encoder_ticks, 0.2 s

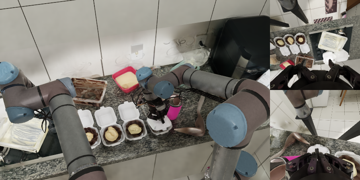R joints 111 -80 110 -96 -97 12, 335 -63 111, -32 -26 -91, -23 95 -19, 0. L joints 101 -107 108 -110 -97 21, 419 492 349, 33 -6 -94, 17 98 0, 88. Camera -294 231 1214, 61 -15 -78, -23 -97 0
3317,1142,3299,951,945,2188,0,3199,831,3280,800,947,2287,88

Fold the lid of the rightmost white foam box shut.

3312,1180,3307,903,942,2184,0,3199,831,3280,800,947,2287,87
